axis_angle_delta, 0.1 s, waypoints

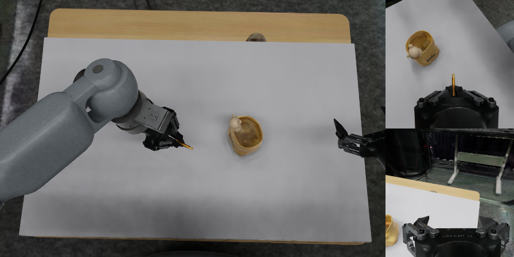R 433 -333 171, 81 22 -55, 28 -96 1, 102. L 382 34 86, -5 -42 -91, -90 41 -14, 6. Camera 98 3 1115, 30 1 -96, 2 -100 0

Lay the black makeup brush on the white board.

left position: 0.2 2.7 -3.2; rotation: 0.89 0.26 -0.37 7.2; gripper: 0.0
